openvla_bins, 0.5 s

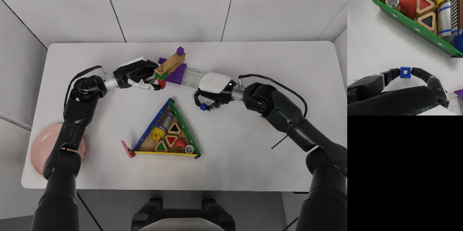R 107 -31 847, -14 57 81, -86 -47 18, 18, tips -11 133 169, -8 174 167, -14 119 104, -35 126 109, -55 129 107. L -37 -97 739, 81 56 -16, 58 -78 24, 14, tips 2 132 172, 0 169 169, 10 120 106, 31 124 110, 49 127 105. Camera 849, -3 -32 -95

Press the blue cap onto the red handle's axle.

110 112 41 120 146 115 0 128 128 128 128 128 128 128 128 128 128 128 128 128 128 128 143 116 134 128 122 129 0 128 128 128 128 128 128 128 128 128 128 128 128 128 128 128
